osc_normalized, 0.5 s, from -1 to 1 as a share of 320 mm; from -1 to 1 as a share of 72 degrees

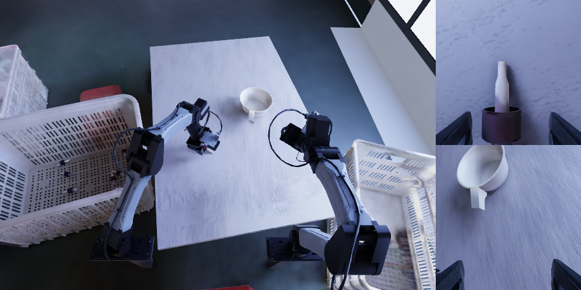R 356 -295 636, 77 9 -63, -25 -87 -43, 65. L 420 34 443, -6 -27 -96, -90 44 -6, 59. Camera -160 -10 1344, 55 -2 -83, 0 -100 2

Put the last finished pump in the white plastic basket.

[0.000, 0.000, 0.000, 0.000, 0.000, 0.000, -0.34, 0.003, -0.001, 0.002, -0.004, -0.002, 0.004, -0.11]
